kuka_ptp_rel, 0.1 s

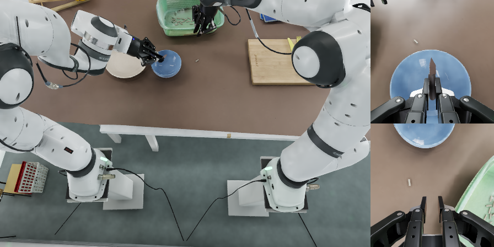R joints 19 19 12 -101 16 123 -107, 537 -26 120, -11 28 -95, 78 62 10, 21. L joints -29 -8 5 -148 -77 135 124, 416 127 88, 7 -76 -65, -100 -10 0, 11. Camera -199 -11 923, 37 2 -93, 5 -100 0

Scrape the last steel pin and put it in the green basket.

R: PTP_REL {A1 0.08, A2 -0.01, A3 0.08, A4 -0.45, A5 -0.33, A6 0.17, A7 0.03}
R: GRIP(20.1)
L: GRIP(0.0)
